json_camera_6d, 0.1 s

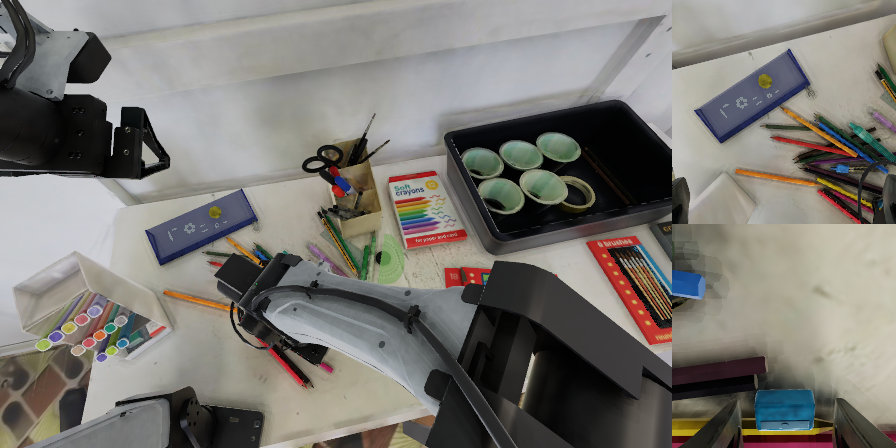R -48 198 526, 4 52 86, 86 41 -29, 47. L -247 -74 343, 7 4 100, 100 3 -7, 98. Camera 567, -4 -51 -86
{"right": {"position": [-0.048, 0.198, 0.526], "rotation": [0.504, -0.751, 0.427, 0.863, 0.413, -0.292], "gripper": 0.047}, "left": {"position": [-0.247, -0.074, 0.343], "rotation": [0.036, -0.999, 0.035, 0.997, 0.034, -0.071], "gripper": 0.098}}

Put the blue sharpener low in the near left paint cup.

{"right": {"position": [-0.048, 0.198, 0.526], "rotation": [0.502, -0.752, 0.428, 0.864, 0.411, -0.291], "gripper": 0.042}, "left": {"position": [-0.247, -0.074, 0.343], "rotation": [0.036, -0.999, 0.034, 0.997, 0.033, -0.071], "gripper": 0.098}}
